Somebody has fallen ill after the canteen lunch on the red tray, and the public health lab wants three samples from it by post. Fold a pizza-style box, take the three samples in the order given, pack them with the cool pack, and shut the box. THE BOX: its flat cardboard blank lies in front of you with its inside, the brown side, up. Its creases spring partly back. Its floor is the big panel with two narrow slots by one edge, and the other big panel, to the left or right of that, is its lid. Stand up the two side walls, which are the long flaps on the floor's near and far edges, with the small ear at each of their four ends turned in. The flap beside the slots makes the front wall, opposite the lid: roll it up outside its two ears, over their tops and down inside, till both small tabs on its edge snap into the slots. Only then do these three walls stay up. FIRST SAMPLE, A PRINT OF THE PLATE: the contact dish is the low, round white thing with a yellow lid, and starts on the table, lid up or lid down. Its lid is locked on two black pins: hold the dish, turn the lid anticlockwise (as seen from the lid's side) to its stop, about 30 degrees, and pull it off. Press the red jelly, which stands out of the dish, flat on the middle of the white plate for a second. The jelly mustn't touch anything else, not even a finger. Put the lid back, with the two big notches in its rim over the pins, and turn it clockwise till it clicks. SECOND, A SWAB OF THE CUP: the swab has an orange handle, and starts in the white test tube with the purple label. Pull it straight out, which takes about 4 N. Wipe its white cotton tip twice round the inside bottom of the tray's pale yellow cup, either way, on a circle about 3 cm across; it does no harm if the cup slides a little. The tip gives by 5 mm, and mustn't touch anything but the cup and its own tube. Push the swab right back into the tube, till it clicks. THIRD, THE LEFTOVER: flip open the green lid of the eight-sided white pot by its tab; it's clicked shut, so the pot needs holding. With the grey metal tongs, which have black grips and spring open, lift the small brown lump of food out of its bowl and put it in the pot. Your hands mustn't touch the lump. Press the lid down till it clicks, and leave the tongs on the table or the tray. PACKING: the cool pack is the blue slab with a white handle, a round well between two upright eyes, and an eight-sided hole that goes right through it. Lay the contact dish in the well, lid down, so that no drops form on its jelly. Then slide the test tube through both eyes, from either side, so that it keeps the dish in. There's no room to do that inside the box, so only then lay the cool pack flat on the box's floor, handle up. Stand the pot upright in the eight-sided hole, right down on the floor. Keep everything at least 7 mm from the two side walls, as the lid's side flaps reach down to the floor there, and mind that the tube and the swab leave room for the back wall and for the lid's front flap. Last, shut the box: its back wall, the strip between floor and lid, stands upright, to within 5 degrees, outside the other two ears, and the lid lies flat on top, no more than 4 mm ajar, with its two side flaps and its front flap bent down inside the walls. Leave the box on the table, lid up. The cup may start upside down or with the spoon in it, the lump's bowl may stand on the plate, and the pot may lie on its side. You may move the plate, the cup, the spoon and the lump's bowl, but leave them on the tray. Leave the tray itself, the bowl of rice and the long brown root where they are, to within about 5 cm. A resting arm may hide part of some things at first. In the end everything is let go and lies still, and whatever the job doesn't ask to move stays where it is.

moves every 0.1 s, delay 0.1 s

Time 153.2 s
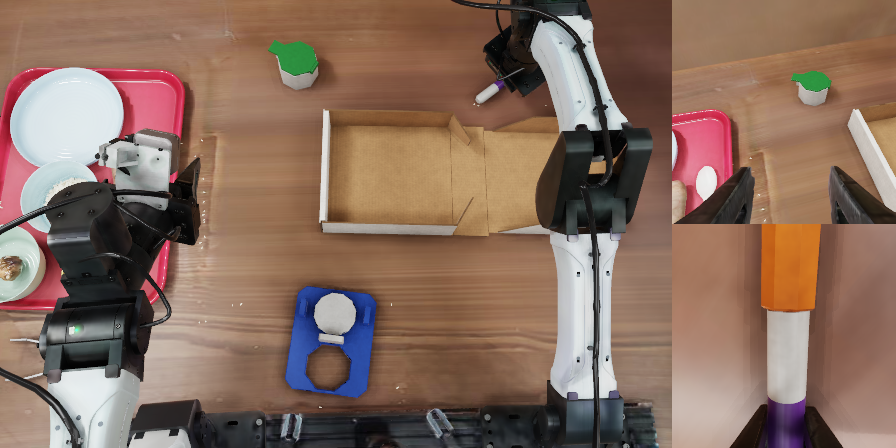C574 R571727384507597521561512422015 L453665321519545587598500478036

R499490496
R499487496
R499484496
R499482496
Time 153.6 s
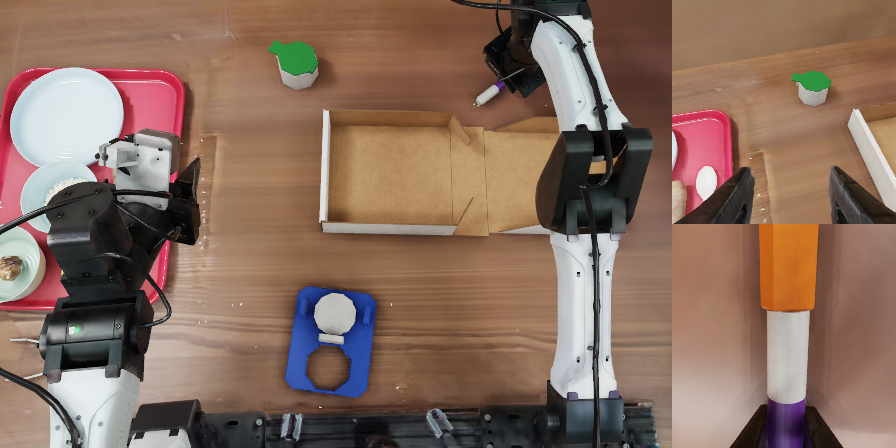C574 R571727383508598520562511422015 L453665321519545587598500478036

R498479498
R498479499
R498479501503501500490
R498479503504501500490
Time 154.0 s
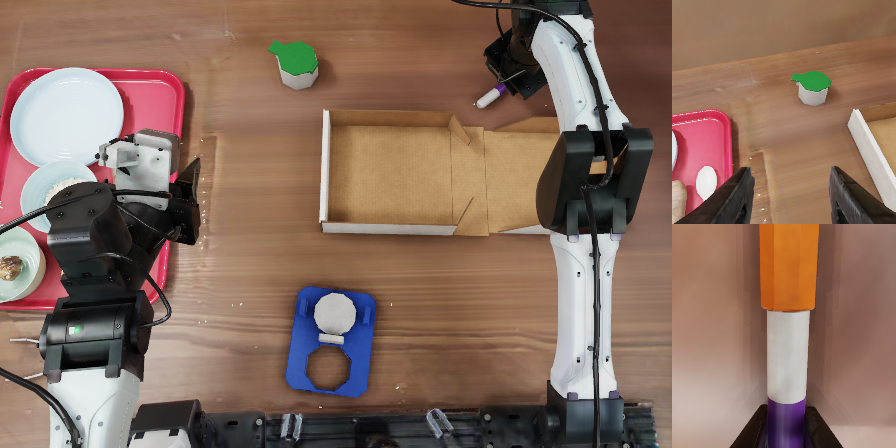C574 R571727381508598517562509422015 L453665321519545587598500478036

R498479503504501501490
R498479503504501501490
R498480503504501501490
R498480503504501500490
R499480505504501500490
